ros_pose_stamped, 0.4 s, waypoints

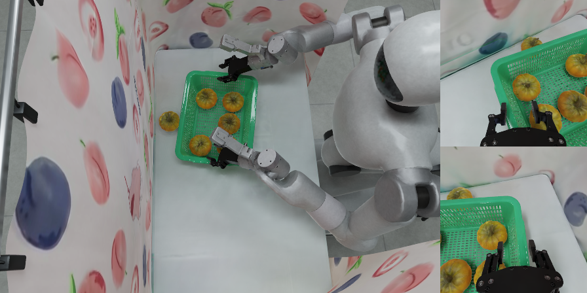R 398 -299 145, 72 -13 -68, -18 -98 0, 44. L 438 -2 148, 64 -36 -68, -48 -88 2, 44. Camera 438 336 1294, -1 -30 -95, -100 5 0
right_pose: {position: {x: 0.3978, y: -0.2985, z: 0.1451}, orientation: {x: 0.913, y: -0.082, z: 0.397, w: 0.037}}
right_gripper: {position: 0.0436}
left_pose: {position: {x: 0.4383, y: -0.0025, z: 0.1476}, orientation: {x: 0.888, y: -0.222, z: 0.387, w: 0.108}}
left_gripper: {position: 0.0436}

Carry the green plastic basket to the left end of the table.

right_pose: {position: {x: 0.3968, y: -0.3044, z: 0.1417}, orientation: {x: 0.912, y: -0.075, z: 0.402, w: 0.035}}
right_gripper: {position: 0.0443}
left_pose: {position: {x: 0.4437, y: 0.0106, z: 0.1496}, orientation: {x: 0.909, y: -0.097, z: 0.403, w: 0.047}}
left_gripper: {position: 0.0438}
